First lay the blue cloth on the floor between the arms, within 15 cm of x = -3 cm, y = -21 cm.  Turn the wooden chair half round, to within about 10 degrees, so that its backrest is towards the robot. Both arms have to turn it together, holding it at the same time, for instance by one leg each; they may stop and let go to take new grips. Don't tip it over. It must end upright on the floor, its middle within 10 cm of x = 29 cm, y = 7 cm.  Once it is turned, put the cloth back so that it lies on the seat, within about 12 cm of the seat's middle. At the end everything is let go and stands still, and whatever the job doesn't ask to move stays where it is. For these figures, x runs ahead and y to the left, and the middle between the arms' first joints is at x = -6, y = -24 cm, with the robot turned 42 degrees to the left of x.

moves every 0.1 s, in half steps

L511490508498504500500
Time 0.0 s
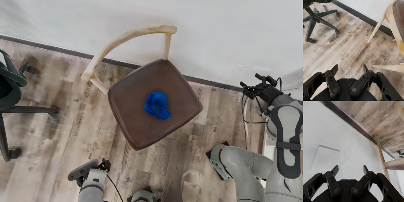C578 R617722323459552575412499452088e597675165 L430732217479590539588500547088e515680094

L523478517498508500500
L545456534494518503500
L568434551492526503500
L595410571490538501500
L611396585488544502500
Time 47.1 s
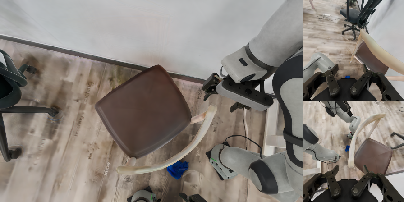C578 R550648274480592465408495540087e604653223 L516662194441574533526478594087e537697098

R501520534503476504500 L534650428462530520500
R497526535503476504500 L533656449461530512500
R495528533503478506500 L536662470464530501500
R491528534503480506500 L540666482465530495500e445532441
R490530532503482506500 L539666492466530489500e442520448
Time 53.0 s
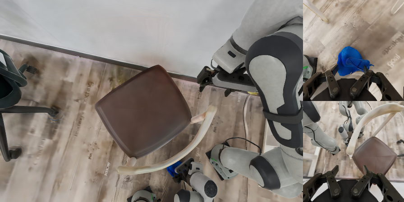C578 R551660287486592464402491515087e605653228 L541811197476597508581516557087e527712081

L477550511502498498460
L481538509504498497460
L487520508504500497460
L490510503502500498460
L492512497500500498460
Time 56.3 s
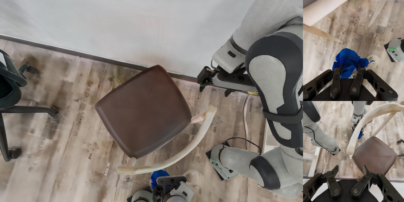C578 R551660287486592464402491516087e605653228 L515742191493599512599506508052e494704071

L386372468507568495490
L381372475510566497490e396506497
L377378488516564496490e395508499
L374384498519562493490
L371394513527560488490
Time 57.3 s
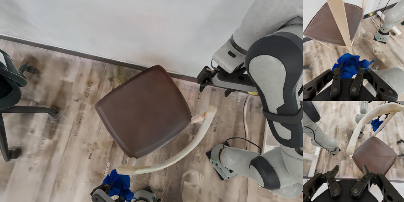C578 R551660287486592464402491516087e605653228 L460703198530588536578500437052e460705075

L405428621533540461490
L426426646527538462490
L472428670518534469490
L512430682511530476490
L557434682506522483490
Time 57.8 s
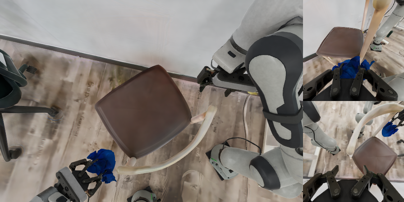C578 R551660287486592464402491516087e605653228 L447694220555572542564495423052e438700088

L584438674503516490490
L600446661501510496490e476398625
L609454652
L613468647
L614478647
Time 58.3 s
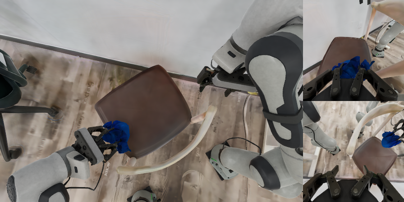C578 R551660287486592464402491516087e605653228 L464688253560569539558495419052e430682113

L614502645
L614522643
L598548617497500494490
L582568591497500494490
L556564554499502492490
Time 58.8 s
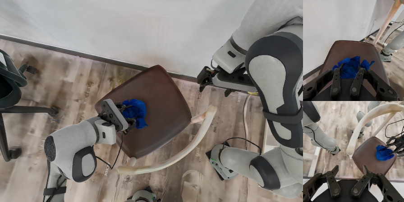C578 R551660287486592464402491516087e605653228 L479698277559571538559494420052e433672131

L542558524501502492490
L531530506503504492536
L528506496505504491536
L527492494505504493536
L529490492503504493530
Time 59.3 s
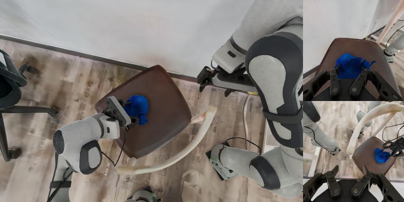C578 R551660287486592464402491516087e605653228 L480705279559571538560493420077e433671133

L529488492503504493517
L529488492505504493505
L529488492505504493500
L527486492503504493500
L523488491503504493500
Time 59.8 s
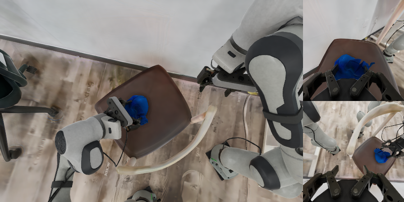C578 R551660287486592464402491516087e605653228 L482704279560570538559494420088e432671133

L513488494501504496500
L507492495
L504496497
hold
hold
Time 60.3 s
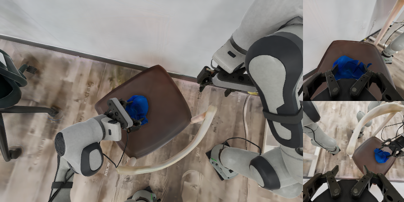C578 R551660287486592464402491516087e605653228 L483703278562569539558493419088e431672132

hold
hold
L498502502
L496502503
L494502503
L494502503
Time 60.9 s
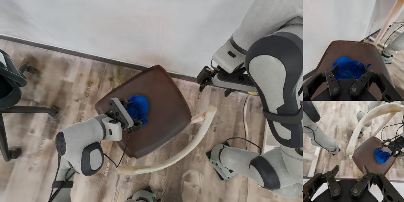C578 R551660287486592464402491516087e605653228 L484703278562569538558493419088e431673133

L496500503
hold
hold
hold
hold
hold
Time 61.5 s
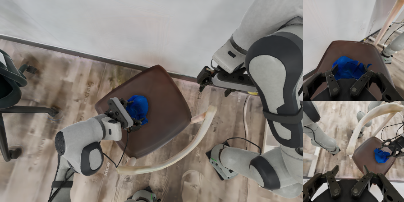C578 R551660287486592464402491516087e605653228 L484703278562569538558493419088e431673133

hold
L498504502
L498504502
L489494496
L480484491
L460460478
L442440466
L418412449
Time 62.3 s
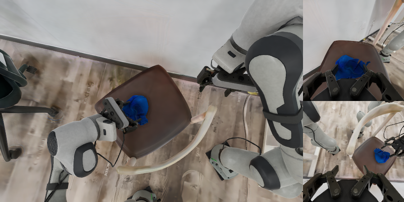C578 R551660287486592464402491516087e605653228 L479698277562569537557492418088e431673132

L401394434
L403392431
L412398434
L436424447
L456446460
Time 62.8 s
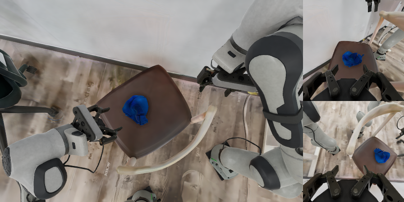C578 R551660287486592464402491516087e605653228 L462680267562569537558492419088e431674128

L478472475
L492488485
L501496490
L503498492
L503498492
L503498492
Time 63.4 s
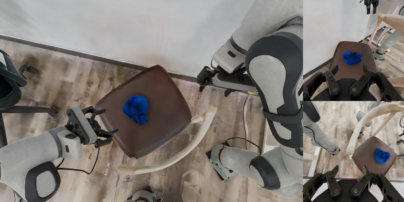C578 R551660287486592464402491516087e605653228 L460677265562569537558492419088e431674127

L501500492
L499502492
L497504492
L497504492
L499506494
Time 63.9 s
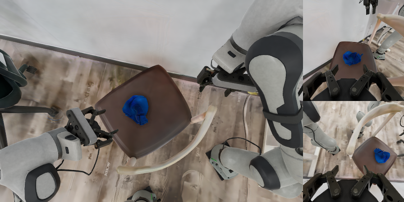C578 R551660287486592464402491516087e605653228 L460677264562569538558493419088e431674127

L501506496
L502504500
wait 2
L501498504
L501498504
L499498504
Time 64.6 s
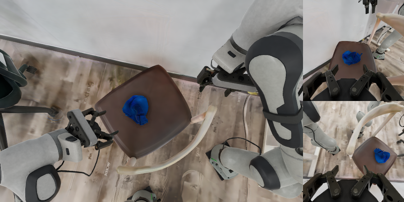C578 R551660287486592464402491516087e605653228 L461678264562569537557493418088e431675126

L499498504
L499498504
L499498504
L499498504
hold
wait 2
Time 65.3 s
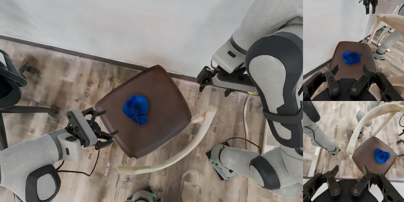C578 R551660287486592464402491516087e605653228 L460677264562569538558493419088e431675126

hold
hold
hold
hold
hold
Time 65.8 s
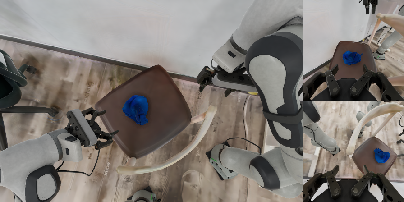C578 R551660287486592464402491516087e605653228 L460677264562569538558493419088e431675126

hold
hold
hold
hold
hold
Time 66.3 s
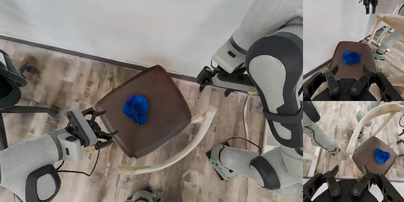C578 R551660287486592464402491516087e605653228 L460677264562569538558493419088e431675126

done
